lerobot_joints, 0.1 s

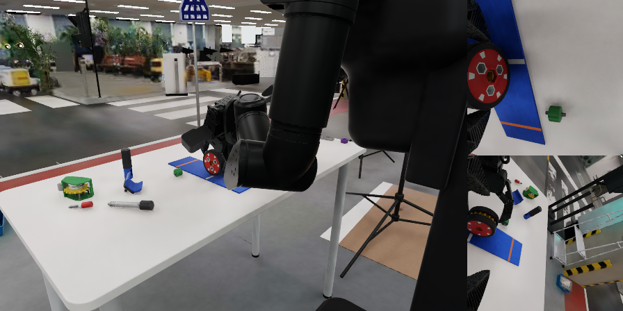R joints 14 -40 -12 -140 -70 52 -1, 412 -136 227, 66 63 -42, 52 -78 -35, 95. L joints -9 10 -38 -108 107 -37 66, 459 22 39, 50 -25 -83, 86 4 51, 86. Camera -232 644 403, 65 -68 -34, -72 -70 0
{"right_j1.pos": 14.5, "right_j2.pos": -39.8, "right_j3.pos": -12.3, "right_j4.pos": -139.9, "right_j5.pos": -70.2, "right_j6.pos": 51.9, "right_j7.pos": -1.5, "right_grip.pos": 100, "left_j1.pos": -8.9, "left_j2.pos": 9.8, "left_j3.pos": -37.9, "left_j4.pos": -108.1, "left_j5.pos": 106.5, "left_j6.pos": -36.7, "left_j7.pos": 65.8, "left_grip.pos": 90}

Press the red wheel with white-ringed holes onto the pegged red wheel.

{"right_j1.pos": 14.5, "right_j2.pos": -39.8, "right_j3.pos": -12.3, "right_j4.pos": -139.9, "right_j5.pos": -70.2, "right_j6.pos": 51.9, "right_j7.pos": -1.5, "right_grip.pos": 100, "left_j1.pos": -10.7, "left_j2.pos": 12.0, "left_j3.pos": -40.6, "left_j4.pos": -107.9, "left_j5.pos": 109.3, "left_j6.pos": -39.5, "left_j7.pos": 64.6, "left_grip.pos": 47}
